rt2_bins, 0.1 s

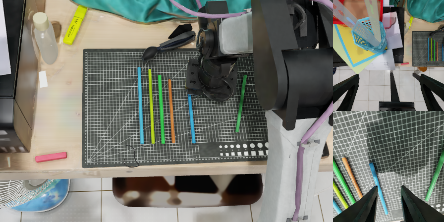R 391 -192 53, 9 -3 -100, -17 -98 2, 34. L 272 268 452, 47 2 -88, 3 -100 -1, 90. Camera -2 -1 845, 40 -12 -91, -5 -99 11

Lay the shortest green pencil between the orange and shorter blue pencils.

0 125 110 124 129 127 123 158 128 128 128 128 128 128 0
